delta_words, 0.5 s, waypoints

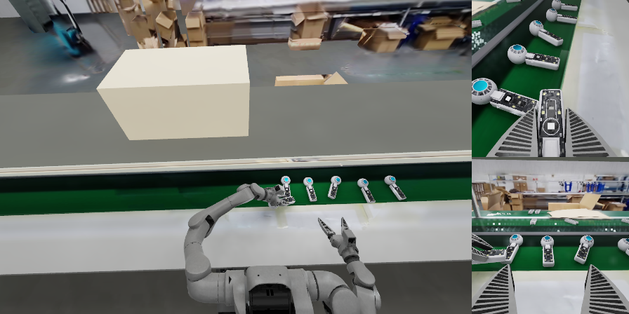R 499 1110 434, 0 36 93, 100 0 1, 119. L 286 1188 596, 68 71 19, 27 1 -96, 45. Camera 1270, -2 78 63, 100 3 0

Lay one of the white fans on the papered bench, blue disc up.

L right 68 down 5 near 99 cw 11 close 6
